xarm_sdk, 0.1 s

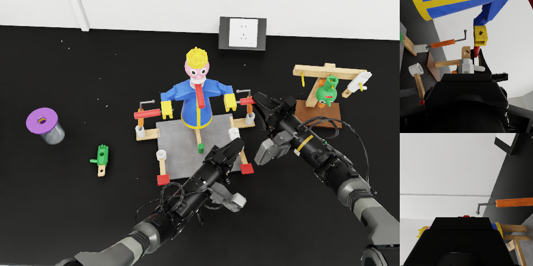R 578 -157 178, 80 60 5, 4 3 -100, 13. L 480 -106 140, 72 -69 9, -13 -1 99, 25. Camera 135 -4 824, 49 -2 -87, -3 -100 1
right.set_servo_cartesian([578.0, -156.9, 178.0, -87.2, -0.3, -52.8])
right.set_gripper_position(133)
left.set_servo_cartesian([480.4, -105.5, 140.5, 85.0, -5.9, 46.6])
left.set_gripper_position(251)

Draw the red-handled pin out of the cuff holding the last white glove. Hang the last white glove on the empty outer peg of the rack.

right.set_servo_cartesian([576.5, -149.6, 179.0, -87.1, -0.2, -52.4])
right.set_gripper_position(0)
left.set_servo_cartesian([480.4, -105.6, 140.6, 85.0, -5.9, 46.6])
left.set_gripper_position(0)
